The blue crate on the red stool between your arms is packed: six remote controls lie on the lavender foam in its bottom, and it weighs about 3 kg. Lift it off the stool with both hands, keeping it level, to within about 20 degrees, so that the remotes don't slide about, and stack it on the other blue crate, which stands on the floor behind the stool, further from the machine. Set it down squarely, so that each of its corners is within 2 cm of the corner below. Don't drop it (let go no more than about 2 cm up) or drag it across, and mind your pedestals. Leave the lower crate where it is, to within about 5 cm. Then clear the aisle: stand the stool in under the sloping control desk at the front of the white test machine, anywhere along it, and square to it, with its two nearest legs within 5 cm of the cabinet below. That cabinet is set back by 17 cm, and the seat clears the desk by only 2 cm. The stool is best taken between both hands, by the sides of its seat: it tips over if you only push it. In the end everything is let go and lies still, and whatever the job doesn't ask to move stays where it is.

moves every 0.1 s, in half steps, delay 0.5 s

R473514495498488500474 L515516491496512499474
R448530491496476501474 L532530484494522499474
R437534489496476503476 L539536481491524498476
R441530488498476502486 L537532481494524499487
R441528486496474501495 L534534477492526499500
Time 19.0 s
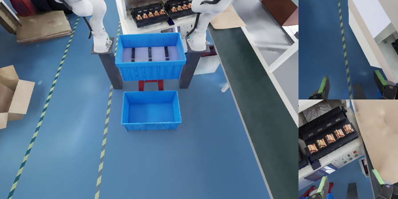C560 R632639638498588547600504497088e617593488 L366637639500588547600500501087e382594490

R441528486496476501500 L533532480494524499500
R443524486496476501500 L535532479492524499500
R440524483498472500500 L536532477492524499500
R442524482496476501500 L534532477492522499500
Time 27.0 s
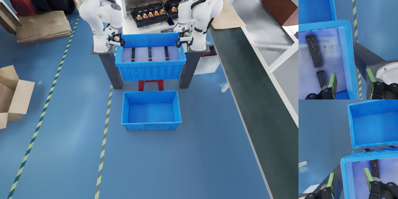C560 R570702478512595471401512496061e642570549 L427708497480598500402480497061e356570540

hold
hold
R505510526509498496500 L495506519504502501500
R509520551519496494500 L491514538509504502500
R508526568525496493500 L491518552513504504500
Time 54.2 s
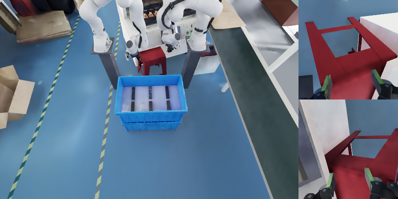C560 R548789589479584551527555421073e542633519 L465792556515590542459467585088e456623542

hold
hold
hold
hold
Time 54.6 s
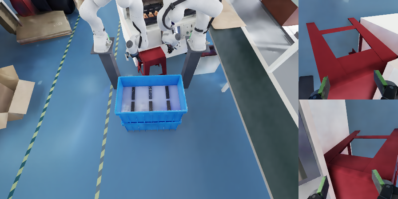C560 R549789589479583551527555421088e543633517 L464793556515590541460467585088e456623542

hold
hold
hold
hold
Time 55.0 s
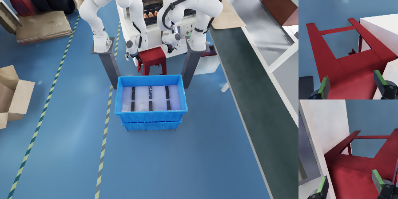C560 R549789589479583551527555421088e543633518 L464793556514590541460467585088e456623542

hold
hold
hold
hold
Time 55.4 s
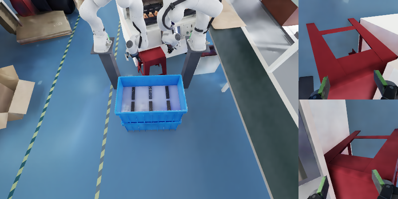C560 R549789589479583551527555421088e543633518 L464793556514590541460467585088e456623542

hold
hold
hold
hold
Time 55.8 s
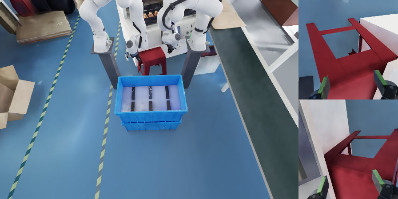C560 R549789589479583551527555421088e543633518 L464793556514590541460467585088e456623542

done
